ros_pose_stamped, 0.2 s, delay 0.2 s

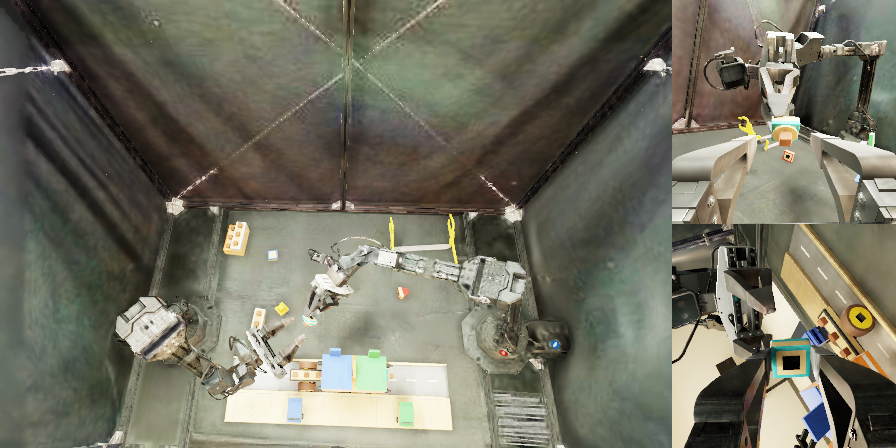R 20 81 194, -58 64 -50, 17 -50 -85, 30. L -22 119 190, 63 -75 20, -78 -58 25, 50. Camera -224 7 1240, 44 1 -90, 3 -100 0
right_pose: {position: {x: 0.0202, y: 0.0806, z: 0.1941}, orientation: {x: -0.836, y: -0.226, z: 0.230, w: 0.444}}
right_gripper: {position: 0.0301}
left_pose: {position: {x: -0.0221, y: 0.1195, z: 0.1896}, orientation: {x: 0.603, y: -0.194, z: 0.653, w: 0.416}}
left_gripper: {position: 0.0502}

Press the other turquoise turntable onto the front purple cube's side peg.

right_pose: {position: {x: 0.0227, y: 0.0812, z: 0.2159}, orientation: {x: -0.828, y: -0.228, z: 0.223, w: 0.462}}
right_gripper: {position: 0.0000}
left_pose: {position: {x: -0.0150, y: 0.1101, z: 0.1834}, orientation: {x: 0.604, y: -0.197, z: 0.658, w: 0.403}}
left_gripper: {position: 0.0505}
